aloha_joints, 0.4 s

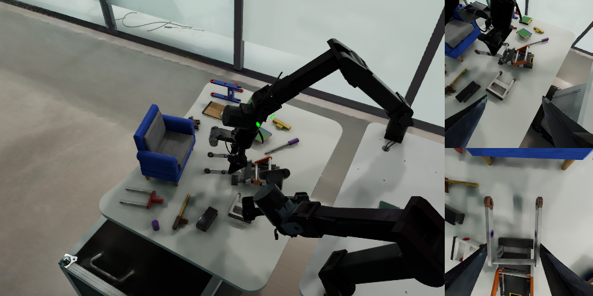R joints 36 136 103 -34 -4 18, 418 39 54, 24 27 -93, 38 -91 -17, 85. L joints -10 61 20 -9 33 34, 237 166 131, 43 -63 -65, -83 -56 0, 93. Camera 58 757 1024, 32 -58 -75, -88 -48 0
[-0.169, 1.058, 0.353, -0.159, 0.578, 0.590, 0.99, 0.623, 2.368, 1.794, -0.597, -0.062, 0.308, 0.90]

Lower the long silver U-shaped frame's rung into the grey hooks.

[-0.169, 1.058, 0.353, -0.159, 0.578, 0.590, 1.00, 0.620, 2.380, 1.766, -0.553, -0.058, 0.293, 0.46]
